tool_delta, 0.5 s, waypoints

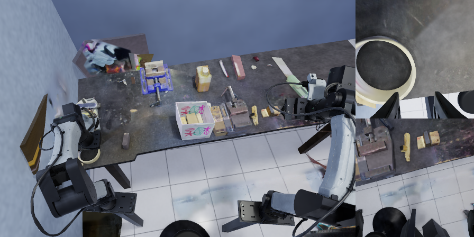R 403 616 391, 1 88 48, 100 3 -7, 98. L -348 841 365, 0 99 12, 100 -1 5, 33. Camera 927, 0 86 51, 100 0 0

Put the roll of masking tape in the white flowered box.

R500500500500500500501 L494498560501500500499
